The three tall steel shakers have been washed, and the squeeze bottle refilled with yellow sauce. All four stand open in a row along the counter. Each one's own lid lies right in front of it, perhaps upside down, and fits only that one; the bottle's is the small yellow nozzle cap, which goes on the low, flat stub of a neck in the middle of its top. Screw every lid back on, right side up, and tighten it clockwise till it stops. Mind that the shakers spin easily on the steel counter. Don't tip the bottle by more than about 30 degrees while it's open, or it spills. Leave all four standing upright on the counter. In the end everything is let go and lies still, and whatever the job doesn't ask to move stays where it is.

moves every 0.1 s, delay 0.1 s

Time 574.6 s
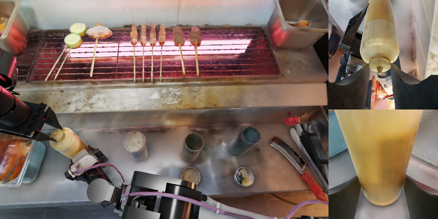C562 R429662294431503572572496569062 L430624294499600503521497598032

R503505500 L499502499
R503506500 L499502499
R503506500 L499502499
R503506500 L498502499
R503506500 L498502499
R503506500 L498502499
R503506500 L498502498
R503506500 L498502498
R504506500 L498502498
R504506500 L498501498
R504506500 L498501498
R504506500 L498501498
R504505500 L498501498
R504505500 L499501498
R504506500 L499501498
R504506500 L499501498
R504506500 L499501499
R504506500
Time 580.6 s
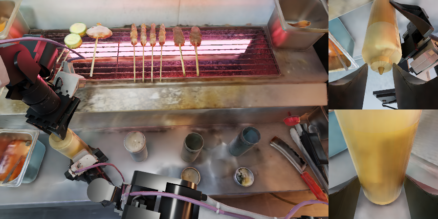C562 R431667294431508572572495569073 L427625295498600504594503466053

R498472497502501505515 L508488505502500495500
R502464488503500505509 L515476507503500489500
R508464479503500503500 L521464510505498483500
R510454475506499500500 L534460518510490464500
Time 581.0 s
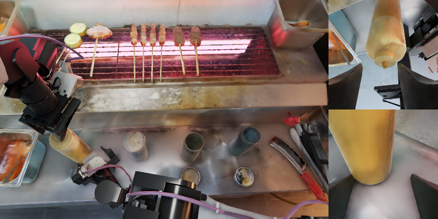C562 R438669293433510574574496567087 L427622294498600501595503468054

R507443470509496497500 L545460524514482447500
R501419485517492480500 L551463527513478433500
R494397503523490465500 L555462529513478425500
R492380515521495466500 L551460527514483424510
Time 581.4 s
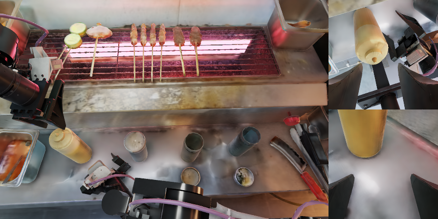C562 R449662287437531571562464570087 L435615302546586522589454492056

R493371521516500475500 L547460519514488424510
R515383530503514492500 L541462512518495431512
R536395537492526506500 L534459508523500437507
R551407544484538525500 L533459502532508451510
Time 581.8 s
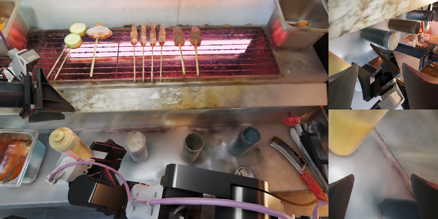C562 R458643293455549575553447566087 L443612306578550537557418491070

R557415546481545539500 L532462498541513463507
R557422545483541539500 L542475490545520480510
R556428542486534534500 L550487483547526493507
R548429536488519526500 L566502473545534506509
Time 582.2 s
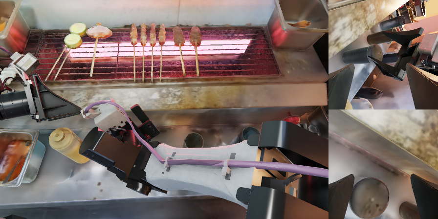C562 R487627310486562577589473538087 L456613305592523533538424448083

R542431531488506520500 L572515470545538515505
R532431522489491518500 L574525470543538521500
R526432515491481518500 L571531470540536524500
R520433506494471520500 L567538469532529527500
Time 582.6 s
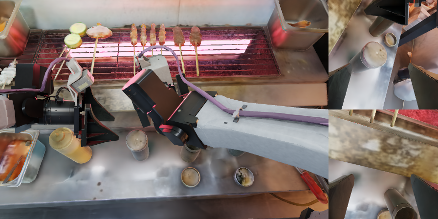C562 R503616318484572567593489534087 L477623297592537509524460412087

R517434500497465522500 L564544468526523529500
R513436490502459524500 L559544470517506529500
R509437482506455526500 L555543473510491529500
R504441472510452528500 L546541475502468522500
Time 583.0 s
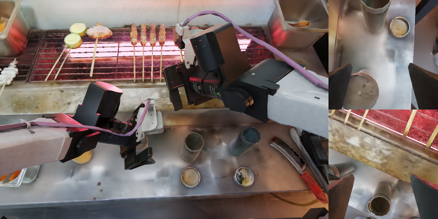C562 R518605319451572550580515558087 L503639287575565509516496401087

R501443466514451530500 L541537479500453516500
R500444460518452532500 L534530480499445504500
R502442457521455533500 L531525481501444495500
R505438455525459533500 L528523481503456489500
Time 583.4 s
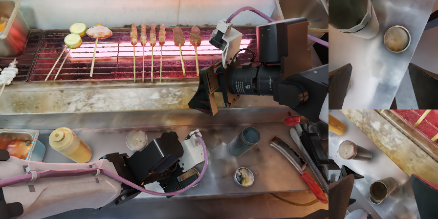C562 R524600311423555532554532578087 L514648279560570539552503415087

R508436454529462533500 L524525480502469488500
R510438456531467531500 L517525487499488492500
R512442457532471529500 L513524491496503496500
R509452471529480519500 L514514494496508497500
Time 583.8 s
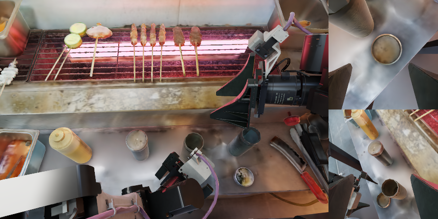C562 R531589301404522516523531592087 L519658275554564555570502429087

R506462483525488511500 L515508493496509497500
R502469490521492506500 L515503492496508497500
R500474492518494503500 L513501492496508498500
R498475492517495502500 L513501492496508498500
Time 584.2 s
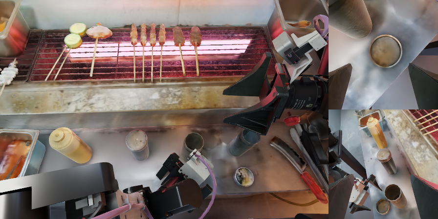C562 R533587299402516513517528594087 L519659275555563555570501429087

R497475494517496502500 L513500492496508498500
R498475495517496502500 L513500492496507498500
R498477493514496502500 L512500493496506498500
R498481494512496501500 L509500494497505498500
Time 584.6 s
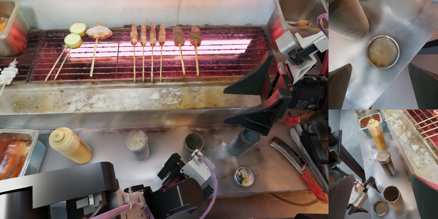C562 R533584298402514512515521597087 L521659274557563552568499426087

R499487497509498501500 L504501495498504499500
R499491501507499500500 L502501497
R499494501504500500500
R500498501
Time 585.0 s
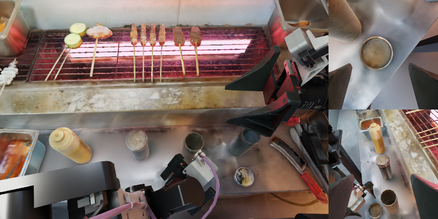C562 R533581297401512511513514598087 L522660272560564548565497424087

hold
hold
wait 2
L500507505500499501500
L501515509500499502500
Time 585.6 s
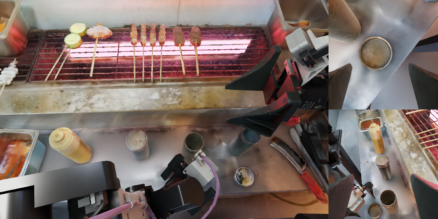C562 R533581297401512511513513598087 L523660273560564549565497424087

L503521511
L505521509
L507518507
L506516506
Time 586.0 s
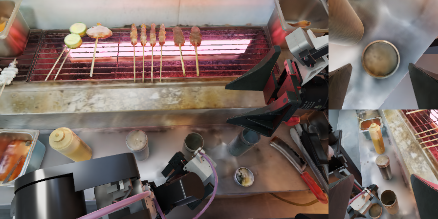C562 R533581297401512511513514598087 L523667277558565550566498425087

L505511505
L504508504
L503503501
L503501500
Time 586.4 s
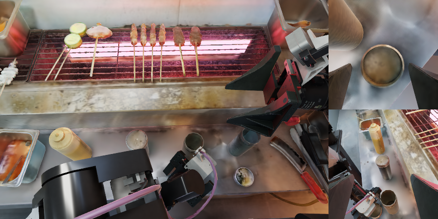C562 R533581297401512511513514598087 L524671278558565549566499425087

L502500499
hold
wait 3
R500501498 L501499500500500500483
R500502496 L501500500500500500483
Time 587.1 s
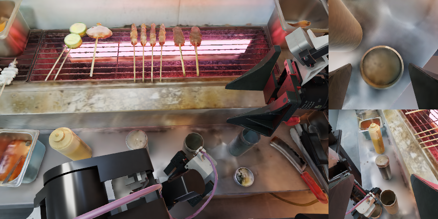C562 R533581297401512512513513598087 L525671278558565549566498424080

R501505494 L500500500500500500470
R501508492 L500500499500500500479
R501512491 L503493501501500498487
R502515490496500500500 L506486502501500497487
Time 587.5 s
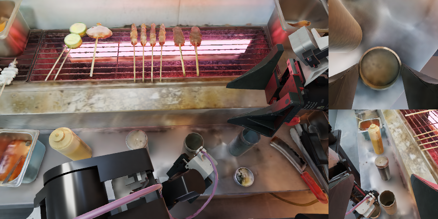C562 R533580296401512512513511599087 L525671278559564549565498424063

R502518489496501500500 L507478501501500496487
R503518490497501500500 L507471500502499496490
R503517490497501500500 L507457497499498493490
R503517490496501500500 L503450494496496491490
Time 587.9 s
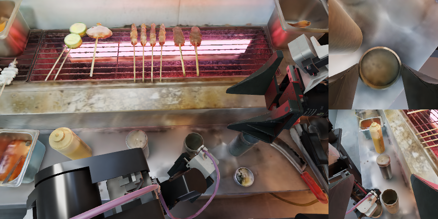C562 R533582294402512512514511598087 L526663279560563550566497425063

R503518489496500500500 L501444489486489480490
R503518489496500500500 L502443485477483470490
R503517490 L500441486467479462490
R502517489 L500438492462476456490
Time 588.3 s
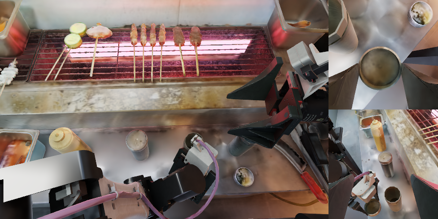C562 R534584292402513513514513598087 L528648275568555548570470435063

R502517489 L497436499460476454490
R502517488 L493438501459477455490
R501517488497499502500 L487441509460478456490
R501517488497499502500 L484441516462479456490
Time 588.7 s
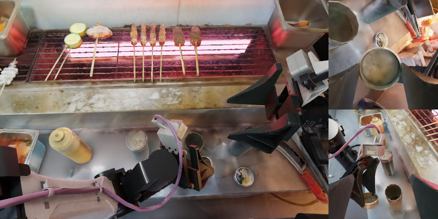C562 R534587290402513513515511598087 L528624280578533553551418476063

R499517488495499502500 L480439521465481457490
R498516487493499502500 L477438522468483458490
R494517488490499501500 L476439520472487460490
R490518489487500501500 L476442518476490462490
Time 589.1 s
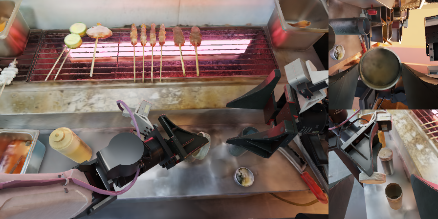C562 R534589289402513514515511598087 L523605289578516561517402504063

R488514493492499501500 L480459512484494473490
R486509494496499501500 L485473507491496483490
R490509494495499500500 L491487500495499491490
R495512493491500500500 L493493497497500495490
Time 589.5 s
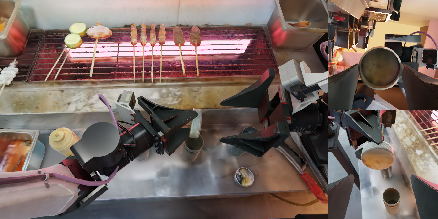C562 R530588290401511513513507599087 L519594294576505565494401514063

R498514493492500500500 L495496496498500497490
R499513494493500500500 L495497496
R499514494494500500500 L495497496
R499514494494500500500 L495497496
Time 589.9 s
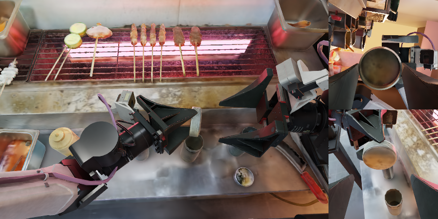C562 R530589290401511513514510599087 L519594294576505565493401515063

R499511495495500500500 L496497497
R499506497 L497498498
R499504499 L498499499
R500502500
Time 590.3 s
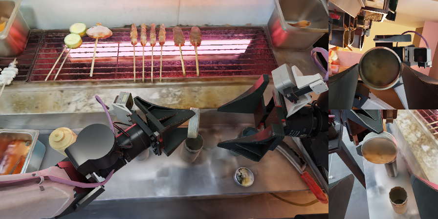C562 R530591288401512512514513598087 L518593293576504565492402516063

hold
hold
hold
R487498502498498497500
R473495504497497495500
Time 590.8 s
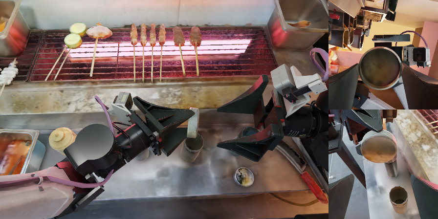C562 R527593287401514509511517598087 L518593293576504565492402516063

R470494508498499496500
R475492513501503499500
R480493512501504500500
R482496509499504500500
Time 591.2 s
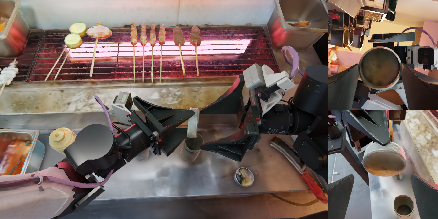C562 R519592288401515507509515598087 L518593293576504565492402516063

R488496506500502501495
R493495505502501501495
R497496503
R498496502
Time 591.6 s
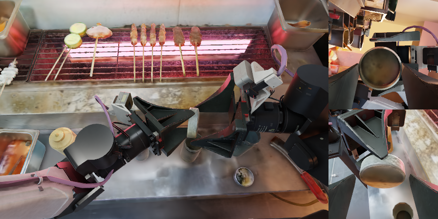C562 R516592289401515508510515598083 L518593293576504565492402516063

R499496502
R499496502
R499496502
R499496502
R499496502
R499496502
R499496502
R500497502
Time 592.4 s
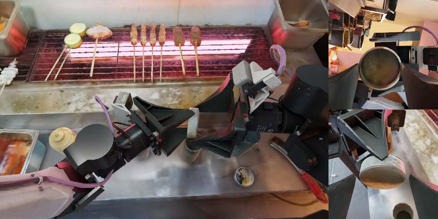C562 R516591289401515508510514598083 L518593293576504565492402516063

R500497502
R500497502
R500497502
R500497501
R500497501
R500498501
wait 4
R500499500500500500467
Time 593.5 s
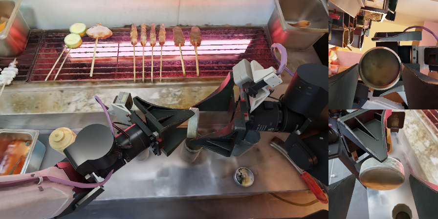C562 R515591289401515508510514599075 L518593293576504565492402516063

R500499500500500500467
R500500500500500500482
R500500500500500500487
R500500500500500500487
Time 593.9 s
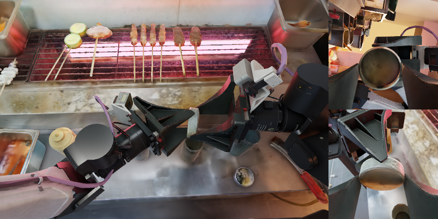C562 R515591289401515508510514599063 L518593293576504565491402516063

R500500500500500500487
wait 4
R500498499 L500500500500501500515
R501497499502499500490 L500500499500501500515
R504493497504499501490 L498500499500501500522
R507490495506498501490 L496500498500501500511
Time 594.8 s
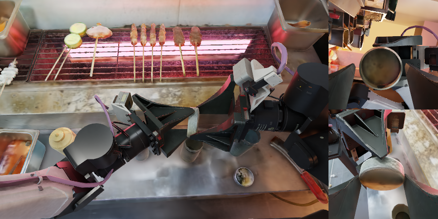C562 R516590289401514508510513599063 L518593293576504565492402516084

R515494499508499499490 L490513501501498505506
R523500507510502497490 L486526503503496510500
R526517527515507487490 L486542503513490523500
R526531542519512478490 L488552502524484534500
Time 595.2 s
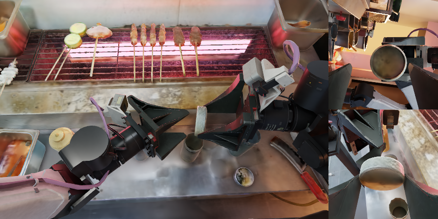C562 R521592291403519511514512598063 L514598293574507567499401512087

R522539550524509466490 L493563500531483546500
R522545550525505457490 L496569499534484555500
R514543540526493449490 L500570503533485558500
R506540528525482445490 L504566507532485558500
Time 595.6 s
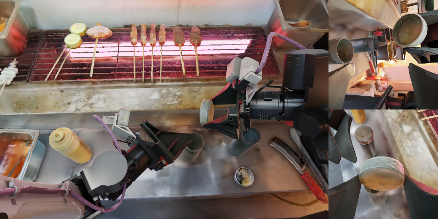C562 R526605302417553519519494598063 L515621288562519577546412485087

R501536515523471444490 L511557511530483554500
R501533507521465444490 L513551511529481550500
R502528501519461447490 L509551505527475547500
R504524498517458451490 L505550499527471544500
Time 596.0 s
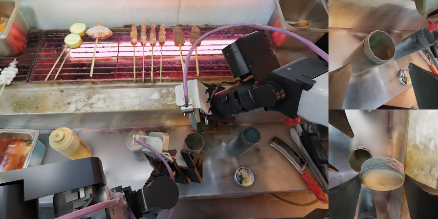C562 R524615301454589505474482595063 L522642289541524588585455473087

R507521497514458455490 L500548492527470536500
R507519496511458458490 L495546488527469530500
R507519494507464465490 L489543489521475524500
R507520491504469471490 L488538491516481517500
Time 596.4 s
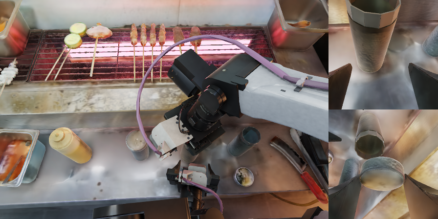C562 R524622297498600502429497570063 L525661286512510599599495488087

R506518493501484484490 L490522498508490507500
R504515495499496496490 L493513501502497502500
R505510497 L495505501
R507510494497501499490 L496505499
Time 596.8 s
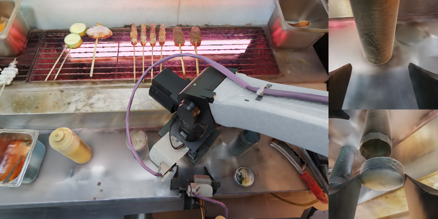C562 R523624297504600504423500564063 L524664285508507599600498492087

R508510491496501498490 L495506499
R508510491496501498490 L495506499
R508510491496501498490 L495506499
R508510491496501498490 L495505499
R507508492497500498490 L495505499
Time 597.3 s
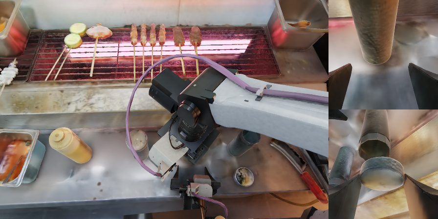C562 R524625296504600503423502564063 L524664285508507599600498492087

R505505495 L495505499
R503503497 L496505499
L497503500
hold
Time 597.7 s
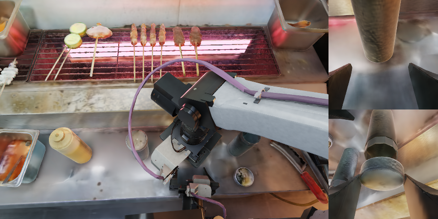C562 R525627294506600501423504564063 L523666285508507599600500492087

hold
hold
hold
hold
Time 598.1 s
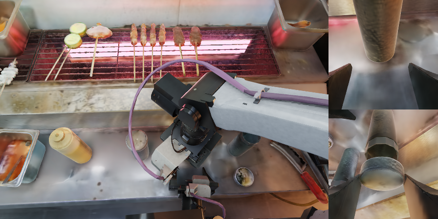C562 R525627294506600501423504564063 L523666285507507599600500493087

hold
L501503516501499503500
L501508531502498507500
L499510539502497510500
L500508538502498510500
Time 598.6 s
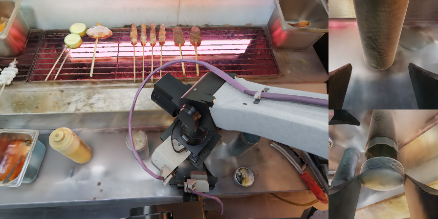C562 R525627294506600501423504564063 L522667293502504600600497498087

L505502523501500505500
L508500511500502502500
R501501500 L509498503500503500500
R502502500 L510498501500503498500
